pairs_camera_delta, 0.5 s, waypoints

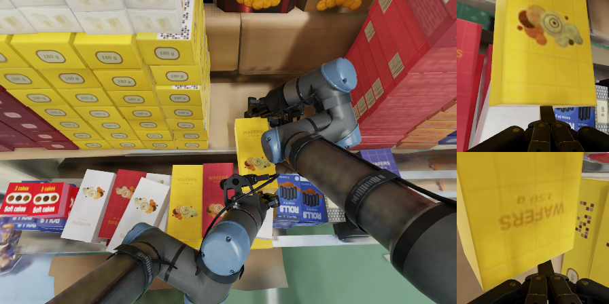R 61 -116 773, -60 17 78, -80 -17 -57, 1. L 89 122 693, 32 -13 94, 91 -22 -34, 0. Camera 751, 1 -39 -92

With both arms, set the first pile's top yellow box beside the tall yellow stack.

R: position x=-17 y=-23 z=+15 rotation rx=-0.5 ry=+0.2 rz=+0.5 grip=-1 | L: position x=-20 y=-30 z=+12 rotation rx=-0.1 ry=+0.2 rz=+0.6
